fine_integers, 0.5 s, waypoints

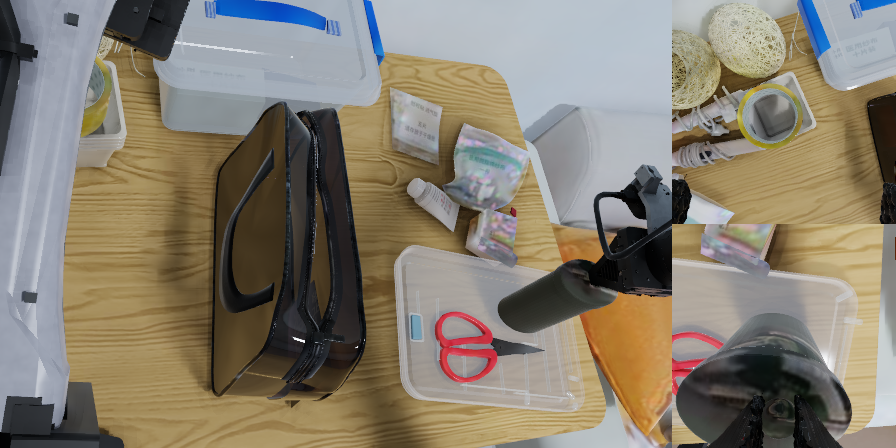R 308 -337 165, 14 4 -99, 23 -97 0, 17. L 281 273 317, 48 1 -88, -1 -100 -2, 94. Camera -66 190 718, 48 -28 -83, 15 -91 39
30787,-33675,16504,-30908,-3643,-2277,1682,28085,27320,31721,-30295,234,-7693,9394

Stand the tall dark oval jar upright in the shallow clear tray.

30857,-33704,15338,-30908,-3631,-2243,0,28080,27305,31735,-30299,239,-7701,9400
